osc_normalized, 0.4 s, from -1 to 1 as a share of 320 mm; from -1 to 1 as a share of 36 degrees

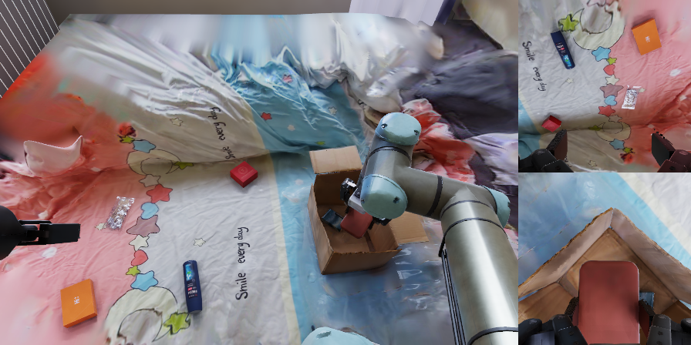R 566 -303 189, 0 0 -100, 62 78 0, 63. L 375 298 438, 50 0 -86, 0 100 0, 88. Camera 121 -52 916, 63 1 -78, 2 -100 0

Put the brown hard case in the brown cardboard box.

[0.033, -0.013, -0.245, 0.000, 0.000, 0.000, 0.48, 0.000, 0.000, 0.000, 0.000, 0.000, 0.000, -1.00]
